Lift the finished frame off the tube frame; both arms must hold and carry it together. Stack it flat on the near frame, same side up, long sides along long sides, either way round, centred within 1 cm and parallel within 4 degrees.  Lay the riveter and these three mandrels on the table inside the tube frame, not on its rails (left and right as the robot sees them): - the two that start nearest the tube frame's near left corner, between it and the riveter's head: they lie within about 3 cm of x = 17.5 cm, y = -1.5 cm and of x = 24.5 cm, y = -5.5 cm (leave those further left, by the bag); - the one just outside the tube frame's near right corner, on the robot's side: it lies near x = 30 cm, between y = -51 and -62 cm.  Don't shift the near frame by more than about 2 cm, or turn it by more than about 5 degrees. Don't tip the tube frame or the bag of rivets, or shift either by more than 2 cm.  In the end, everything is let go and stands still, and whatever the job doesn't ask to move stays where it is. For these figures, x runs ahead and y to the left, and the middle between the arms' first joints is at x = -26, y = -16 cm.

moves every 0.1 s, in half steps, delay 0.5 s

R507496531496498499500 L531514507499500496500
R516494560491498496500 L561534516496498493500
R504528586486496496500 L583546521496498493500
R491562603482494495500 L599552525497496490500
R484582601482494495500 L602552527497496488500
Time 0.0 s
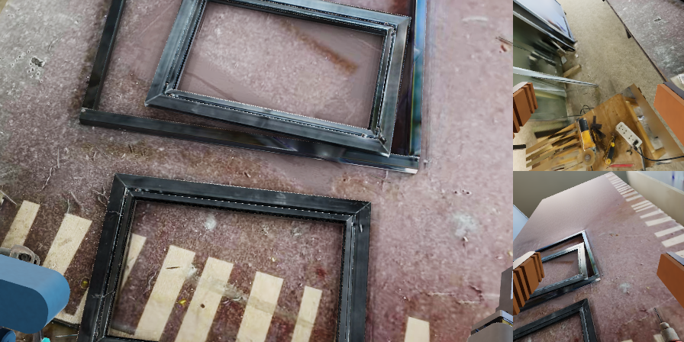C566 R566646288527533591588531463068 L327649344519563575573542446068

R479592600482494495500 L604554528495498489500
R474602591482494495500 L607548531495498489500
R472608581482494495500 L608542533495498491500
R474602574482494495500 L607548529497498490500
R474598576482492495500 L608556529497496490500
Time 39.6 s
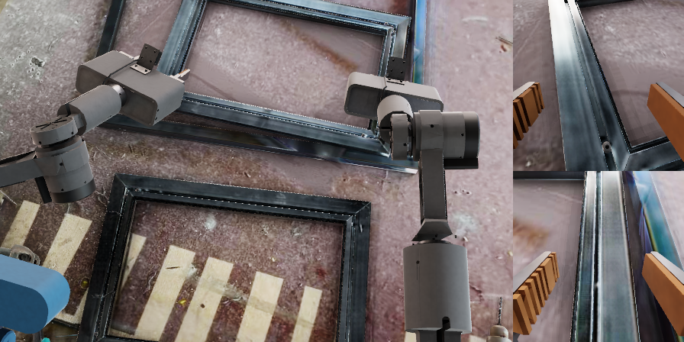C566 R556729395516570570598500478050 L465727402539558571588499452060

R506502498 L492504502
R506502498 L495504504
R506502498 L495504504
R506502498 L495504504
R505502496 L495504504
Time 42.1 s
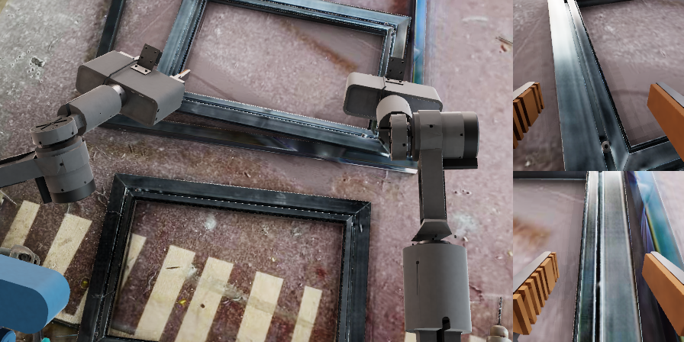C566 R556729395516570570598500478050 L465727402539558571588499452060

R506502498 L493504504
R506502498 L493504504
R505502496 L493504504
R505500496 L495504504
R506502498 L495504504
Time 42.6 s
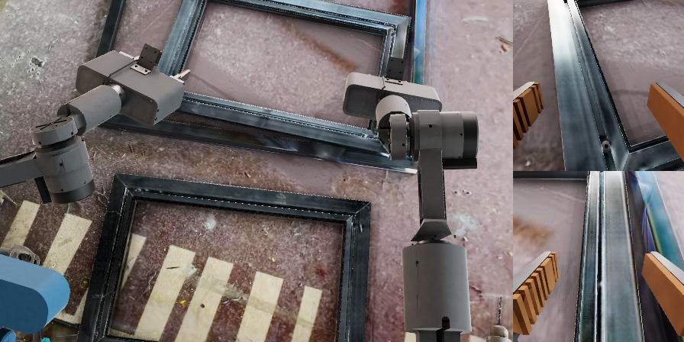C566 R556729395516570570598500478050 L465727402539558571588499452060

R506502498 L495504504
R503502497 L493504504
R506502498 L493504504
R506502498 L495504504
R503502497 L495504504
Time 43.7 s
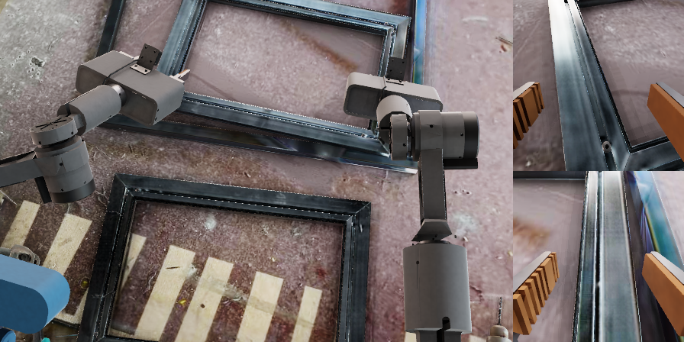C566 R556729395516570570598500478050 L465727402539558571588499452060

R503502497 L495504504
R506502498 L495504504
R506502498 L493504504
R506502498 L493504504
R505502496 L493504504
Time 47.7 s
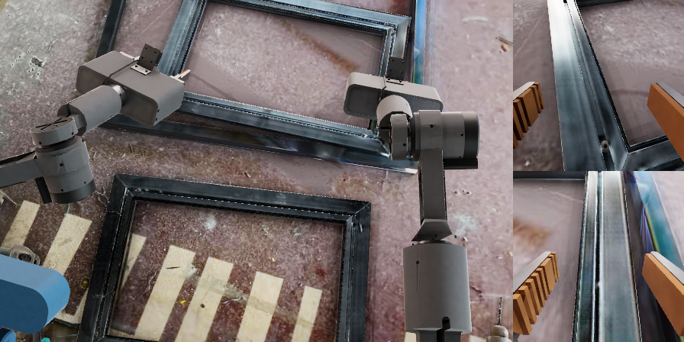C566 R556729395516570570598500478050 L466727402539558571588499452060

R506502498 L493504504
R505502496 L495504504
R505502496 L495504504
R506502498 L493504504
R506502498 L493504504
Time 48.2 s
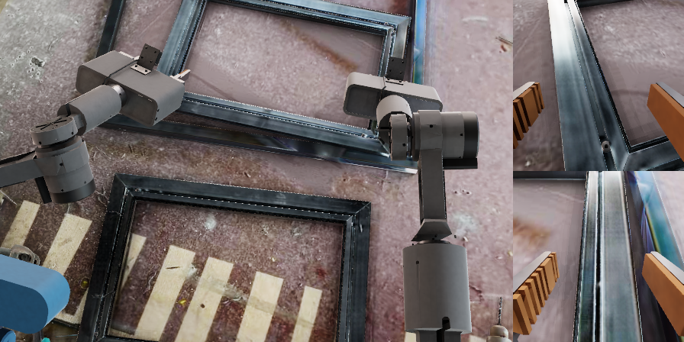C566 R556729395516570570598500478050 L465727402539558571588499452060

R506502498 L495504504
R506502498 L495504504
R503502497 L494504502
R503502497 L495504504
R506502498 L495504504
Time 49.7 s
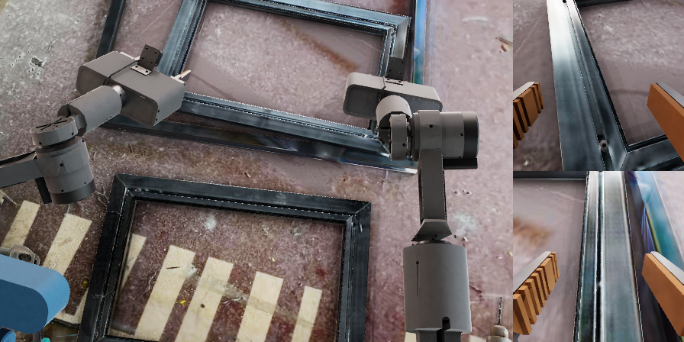C566 R556729395516570570598500478050 L466727402539558571588499452060

R506502498 L495504504
R506502498 L495504504
R505502496 L495504504
R505502496 L493504504
R506502498 L493504504
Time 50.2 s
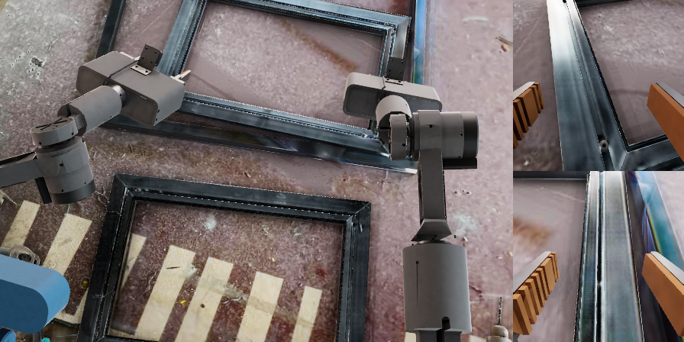C566 R556729395515570570598500478050 L466727402539558571588499452060

R506502498 L495504504
R506502498 L494504502
R506502498 L494506502
R505502496 L495504504
R505502496 L493504504
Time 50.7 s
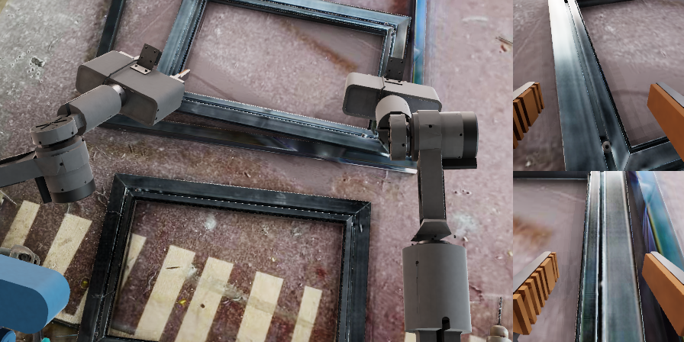C566 R556729395515570570598500478050 L465727402539558571588499452060

R506502498 L493504504
R504502499 L493504504
R504502499 L495504504
R505502496 L495504504
R505502496 L495504504
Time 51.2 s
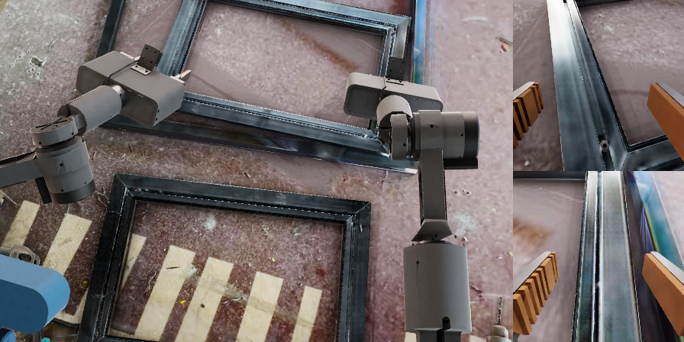C566 R556729395516570570598500478050 L466727402539558571588499452060

R506502498 L493504504
R506502498 L493504504
R506502498 L495504504
R505502496 L495504504
R505502496 L493504504
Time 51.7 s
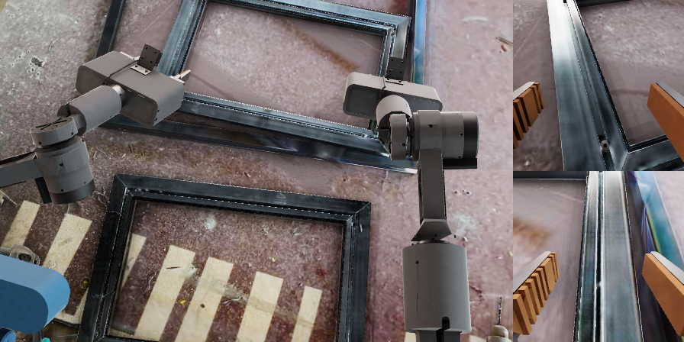C566 R556729395515570570598500478050 L466727402539558571588499452060

R506502498 L493504504
R506502498 L495504504
R505502496 L495504504
R506502498 L495504504
R506502498 L493504504
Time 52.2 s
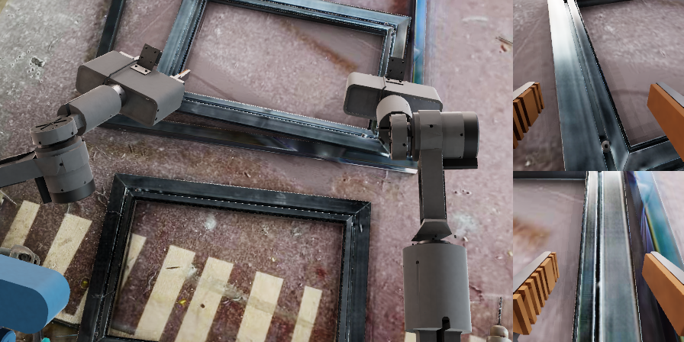C566 R556729395516570570598500478050 L465727402539558571588499452060

R505502496 L493504504
R506502498 L495504504
R504502499 L495504504
R503502497 L495504504
R505502496 L495504504
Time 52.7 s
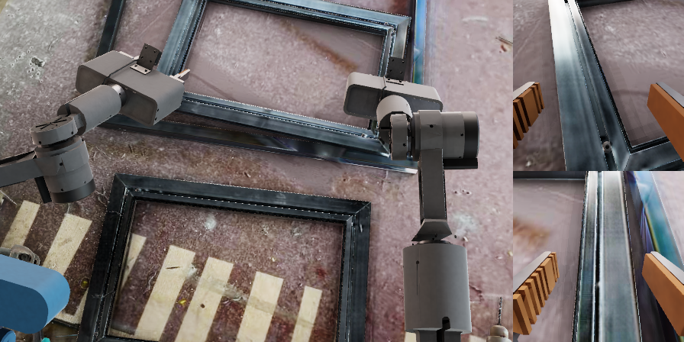C566 R556729395516570570598500478050 L465727402539558571588499452060

R506502498 L494504502
R508510498 L489514505
R510520497 L486522510
R511526501 L489528512
R507526504 L495530510
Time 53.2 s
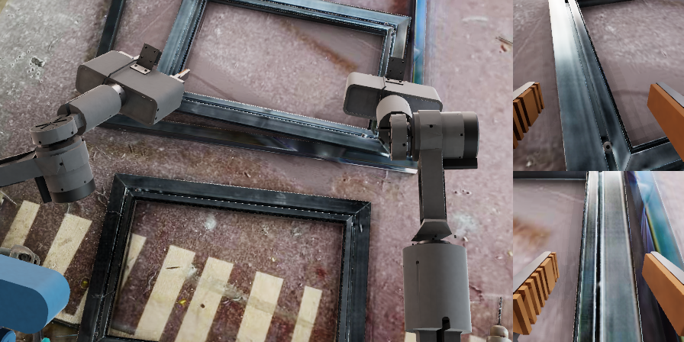C566 R556729395515570570598500478050 L465727402539558571588499452060

R506516500498502501460 L495520506498498501460
R504506499498502501460 L495510504498498501460
R504502499500502500461 L493504504498498501460
R505502496500500500460 L495504504498498501460
R505502496500500500460 L495504504500498500460
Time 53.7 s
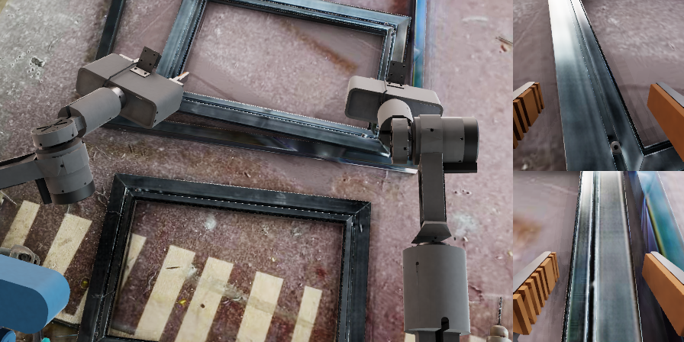C566 R557732396516570570598500478050 L465731403539558571588500452060

R504484493 L493488498
R502468487504500499490 L491472492504500499490
R500460479508500498490 L489464484506500500490
R502462472506502498490 L484466482506498500490
R503476482 L488482489
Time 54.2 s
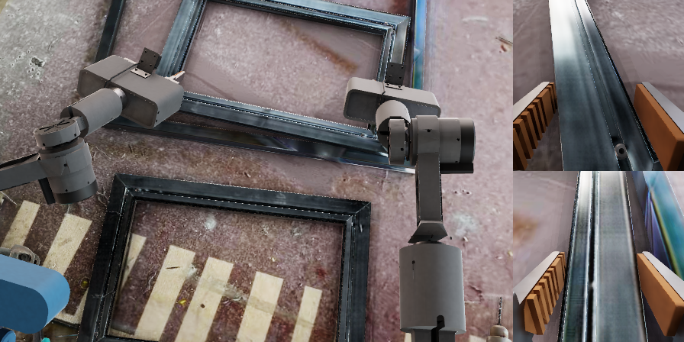C566 R557733396516570570597500478041 L464733404538559571588499453044

R507494494 L492498502
R506502498 L495504504
R506500498 L495504504
R506500498 L495504504
R506502498 L495504504
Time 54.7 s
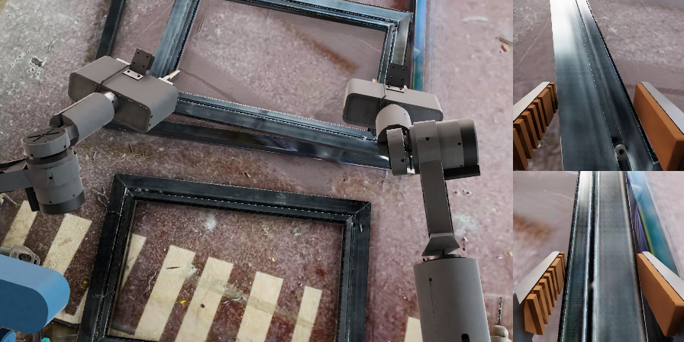C566 R556726392516567572597500477041 L463725400539556573589499454044

R504502499 L495504504
R506502498 L495504504
R506500498 L495502504
R506500498 L497502503
R504502499
R506502498 L496502501
R506502498
R506500498
R506500498
R506500498
R490502474 L484502480
R475502451 L471502458502502501490
R464502427501502498490 L458502441502504499490
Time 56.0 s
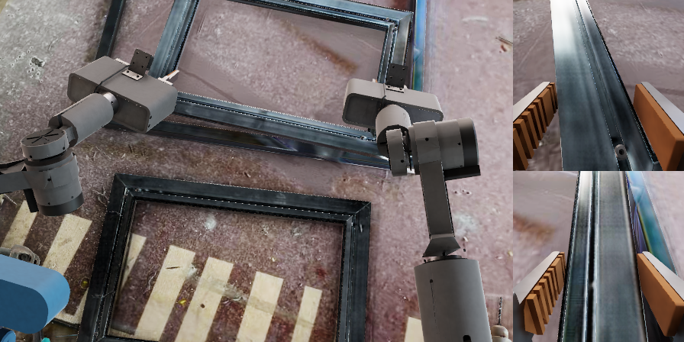C566 R555726391516567572597500477041 L463725400539556573589499454044

R456502415 L445502433
R451502410501502498490 L445502425502504501490
R457502410501504498490 L442504430
R458502412501504498490 L444502431502504499490
R451500410501502498490 L446502424
R454500413501502498490 L447504426501504502490
R454502415501502498490 L450504427
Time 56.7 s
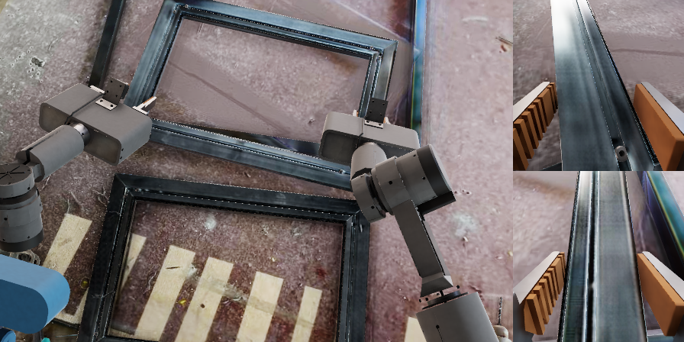C566 R545726374518567572597501475041 L453725385540555573588499452044

R469510438 L462510449502502501490
R481516462499502498490 L475516466
R490522480 L487522485
R500526492 L496528495
R502518499499500498520 L499518498500502500517
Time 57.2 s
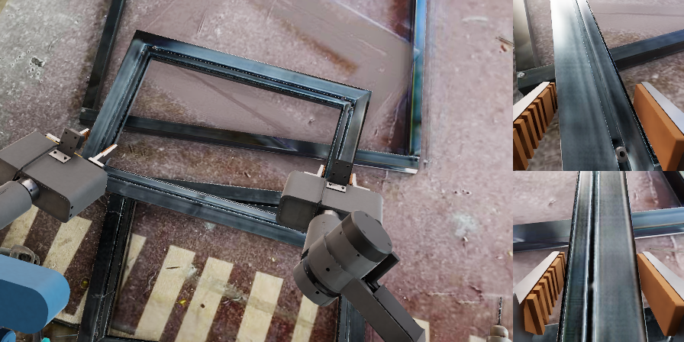C566 R531727350520566573596502472041 L439726364543554572586500449044

R502506499499500498520 L500506500500502500517
R502500499500500500515 L498502501498498499512
hold
hold
hold
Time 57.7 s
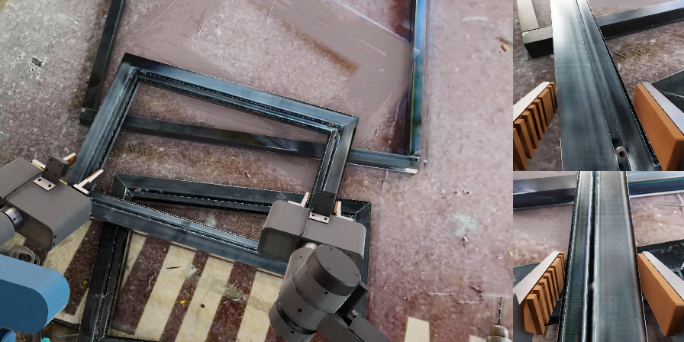C566 R527731343521565573596501471043 L435730358544553572585501447046

R501500498492500502500 L505500517492496500500
R499500496485500504500 L510498535485494504500
R499498496477500507500 L518494555477490507500
R496500495469500509500 L522494569474486510500
R496500495468502511500 L525494572472484510500
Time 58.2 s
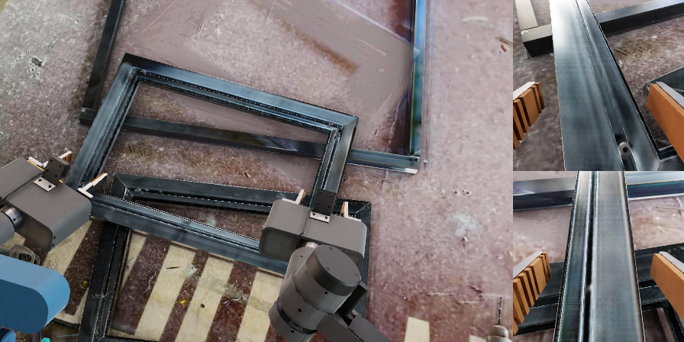C566 R527731343522565573596500471060 L435731358544553572585501447060

R496500495468500511500 L526500567470484511500
R496502495468500511500 L527498569472482510500
R494504495467500510500 L525502565474482510500
R494506493467500510500 L522504554479486508500
R494506493468500511500 L519502538483488507500
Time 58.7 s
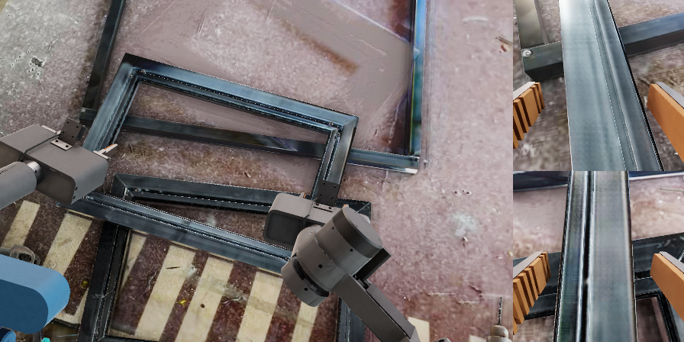C566 R527732342517579558596500471060 L438731372533569564589499455060

R496506495473500508500 L511502518490492503500
R495504497479502506500 L508502498
R496502499490500503500
hold
hold
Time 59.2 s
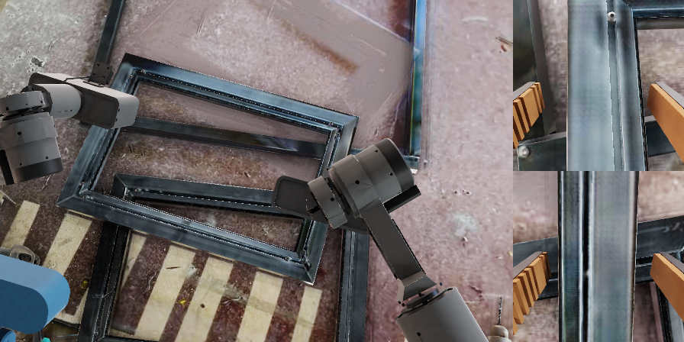C566 R527732341509595531596500471060 L443731390517585551595501468060

hold
R498500499498500501500 L499500498
R495500497496502501500 L499498496499502502500
R497502497498502501460 L499498498499502502460
R499502498500500500460 L502500499498500501460
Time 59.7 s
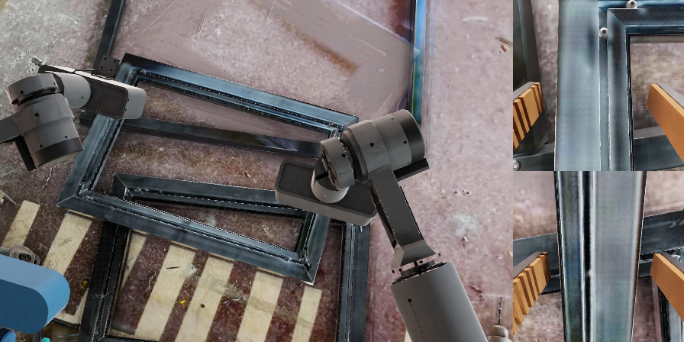C566 R526733341506598520596500471060 L445731391516586549595500469060

R502500499500500500461 L501502498500500500460
R500500500500500500460 L501500498500500500460
R500500500500500500460 L498500501500500500460
R501484498500498500490 L500484492500498500490
R505468496500496500490 L498468486500496500490
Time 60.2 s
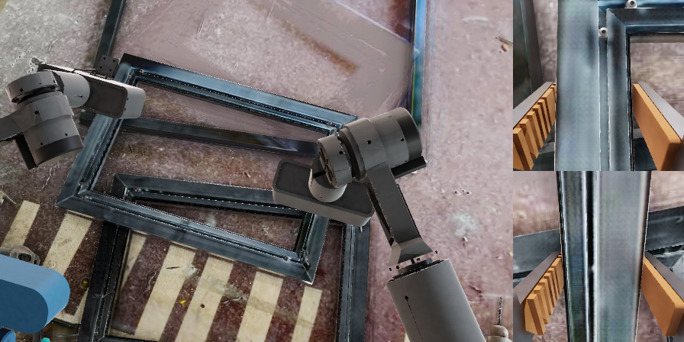C566 R525733340505598519595500470041 L445731391515586548595501469041

R512476469500492500490 L500478450500494500490
R516492441498490501490 L503494418500492500490
R523498429498492501490 L503502403500492500490
R526500424500492500490 L504502401500492500490
R524502420500490500490 L506502394500494500490
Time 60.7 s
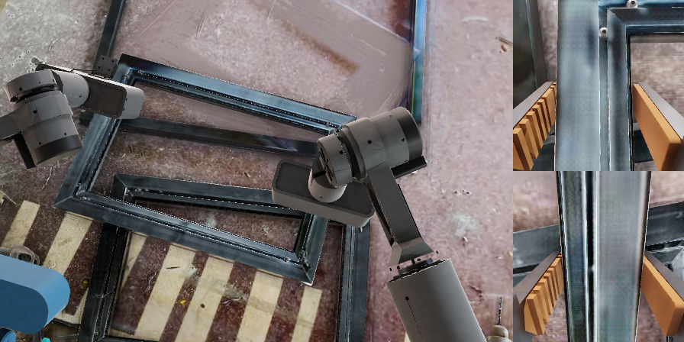C566 R525731340505598518596501471041 L444729389514587548596501470041

R523502420500490500490 L506502392498492501490
R523500422500492500490 L505502396498492501490
R523500420498490501490 L508502393500492500490
R516502435498492501490 L508504412501494502490
R515502450500494500490 L506502429501496502490
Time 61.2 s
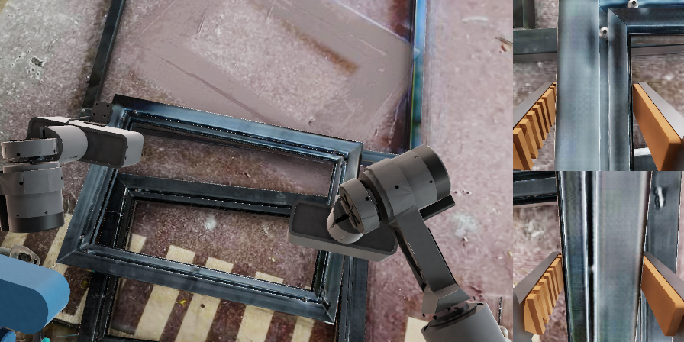C566 R530729323504598518598500479041 L445728366510587548598500479041

R509500472 L501500462
R503500495 L500500492
hold
hold
R500510500 L501510504
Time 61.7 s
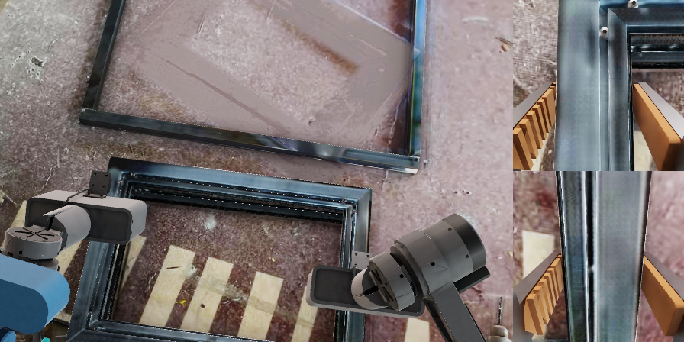C566 R535730304502598517599500487041 L447729339507587548599499487041

R501518502 L502520508500504500490
R501518502 L501518504
R500516500 L501514502
R500508500500500500518 L500508500501502502518
R502502499500500500518 L500502500501502502518
R502500499499500498514 L500502500500500500514
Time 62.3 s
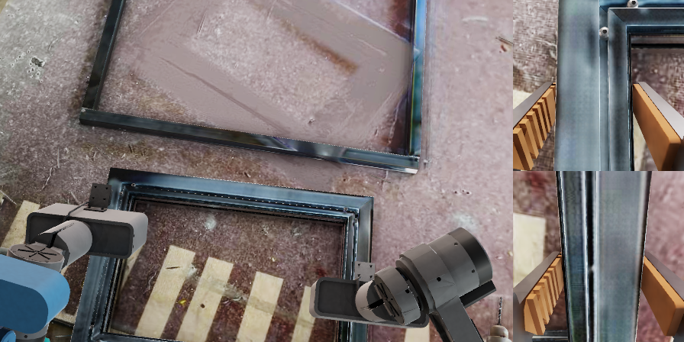C566 R536731302502598517599500488041 L448730337507587549599499487041

hold
hold
hold
hold
hold
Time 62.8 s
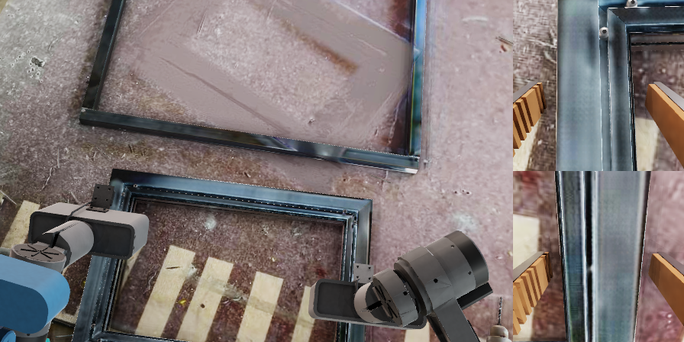C566 R536733302502598517599500488058 L447732338507587549599500485058

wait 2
R501472504 L501472504
R502446506 L500444506
R515450546502474493500 L497452520499524511500
R530464583504450486500 L497470532498550521500
R539482605505442482500 L496484543497558524500
R544496614505438480500 L493494548499560523500
R545502618502436479510 L493500548499560523510
R543502617502436479510 L493500548499562523510
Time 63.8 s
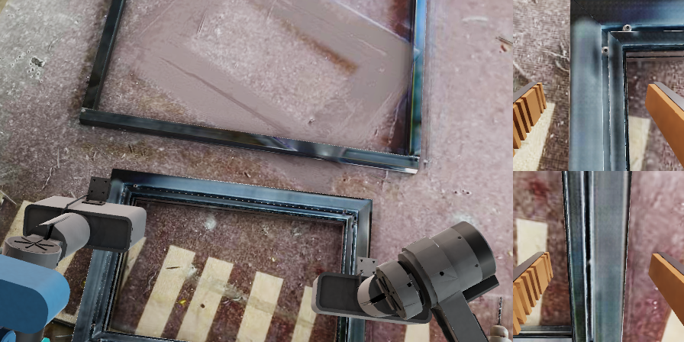C566 R537727304503598517600499492058 L447726339507587548598502482058

R543502619501436477500 L494500550500564523500
R543502617501438477500 L494500550502562520500
R539506612499438475500 L493502548502562520500
R538510608499440475500 L493502548502564520500
R519534565500468487500 L495500547503564518500
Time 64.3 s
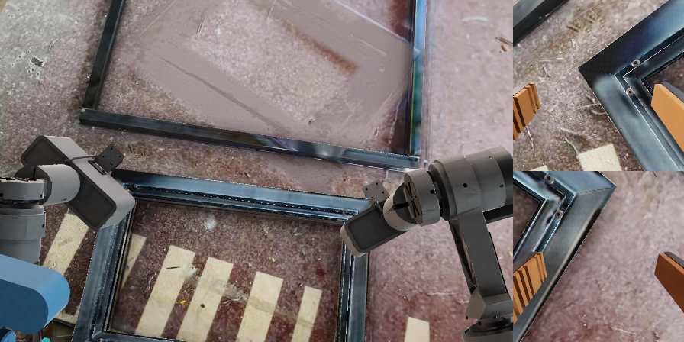C566 R549723333508597524585480548067 L446723350512590542569523431066

R507556523 L495500547505564517500
R500540506 L493500548505564517500
R500516500 L495500547504564515500
R500506500 L495506541504562513500
L496512535506564513500
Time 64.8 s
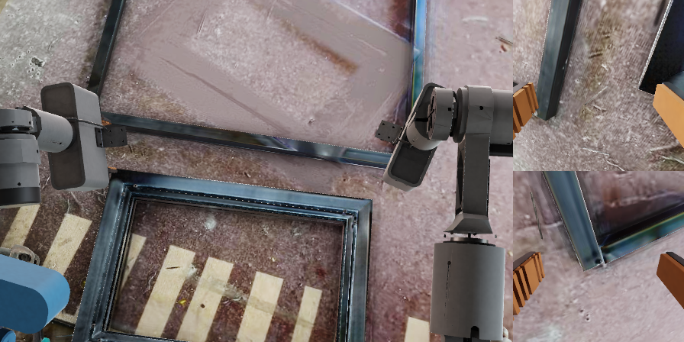C566 R560725362514594531540466585068 L444723364517592535508534406067

L499534523504536507500
L500554515
L500538506
L499516502
L498506501
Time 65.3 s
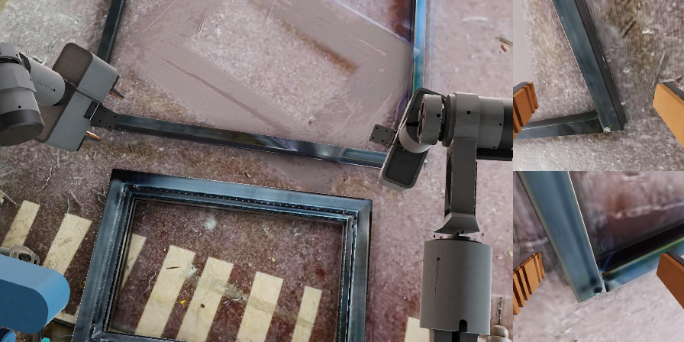C566 R560732364513594531539466586068 L443723376521594528446535423067

L500502500
hold
hold
hold
hold
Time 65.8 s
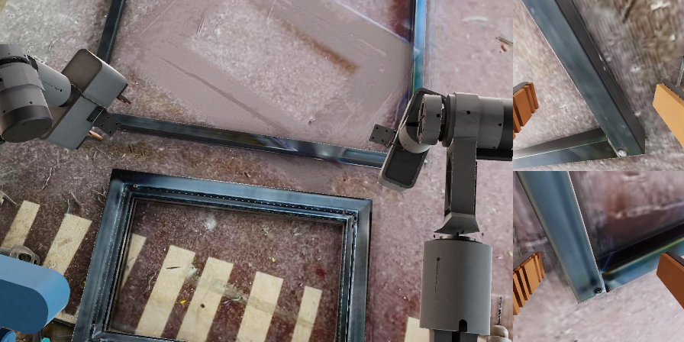C566 R560732364513594531539466586068 L443731379522594526438535429067

R503510497 L496510501
R507518494 L494522502
R507516496 L496518501
R504510499 L498508501
R500508500 L498506501
R500504500 L500504500
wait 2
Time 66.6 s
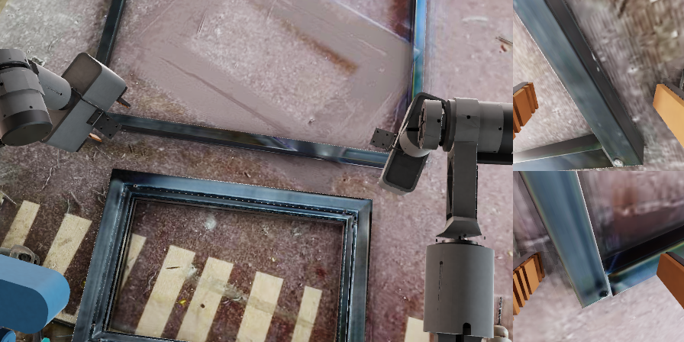C566 R561734364513594531539466586068 L442734379522594526438535429067

hold
hold
hold
hold
hold
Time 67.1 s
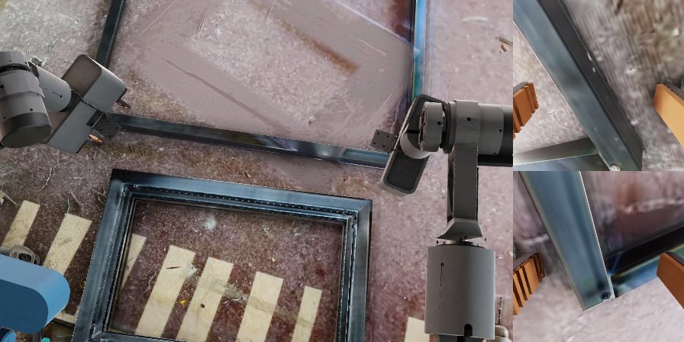C566 R561735363513594531538466586068 L442735379522594526438535429067

hold
R499500498 L499500498
R499496498 L497498497
R496498493 L494498493
R494500487 L490498488
R495500483 L485498484
R492500481 L482500482
R492500481 L482500482
R494500481 L482500482
R495500483 L487500485
R497500488 L491500492
